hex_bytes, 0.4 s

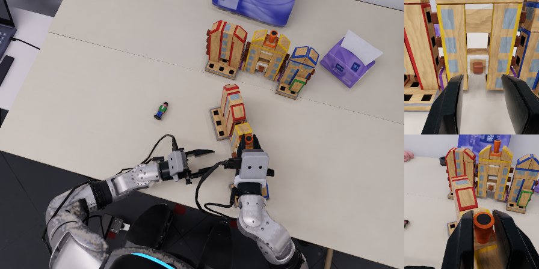R 102 651 185, 6 23 97, 100 -1 -6, 18. L 25 773 165, 97 2 23, 23 1 -97, 35. Camera 857, 0 96 29, 100 0 0

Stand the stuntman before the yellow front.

7F48047F97FC80B8029FC7C16EE64D9DC7597A87C8
